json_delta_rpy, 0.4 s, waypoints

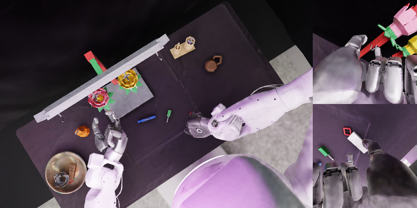R 275 -116 50, 29 -17 -94, -50 -87 0, 40, tips -54 -69 197, -50 -118 198, -27 -77 97, -7 -80 91, 11 -88 81. L 506 172 242, 97 -10 21, -10 -99 0, 33, tips -50 74 194, -49 115 194, -27 77 97, -6 80 92, 12 87 83. Camera 379 24 1045, 6 -5 -100, -58 -81 0

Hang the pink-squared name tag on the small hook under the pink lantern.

{"right": {"position": {"x": -4.9, "y": 3.1, "z": -35.0}, "grip": 0.45, "thumb": {"thumb_x": 0.0, "thumb_y": -0.1, "thumb_z": 0.0}, "index": {"index_x": 0.1, "index_y": 0.2, "index_z": 0.0}, "middle": {"middle_x": -0.1, "middle_y": -0.1, "middle_z": -0.1}}, "left": {"position": {"x": -0.1, "y": 0.2, "z": -0.1}, "rotation": {"roll": 0.0, "pitch": -0.1, "yaw": -0.1}, "grip": 0.37, "thumb": {"thumb_x": 0.0, "thumb_y": 0.2, "thumb_z": 0.0}, "index": {"index_x": 0.2, "index_y": -0.6, "index_z": -0.2}, "ring": {"ring_x": 0.0, "ring_y": 0.1, "ring_z": -0.1}}}
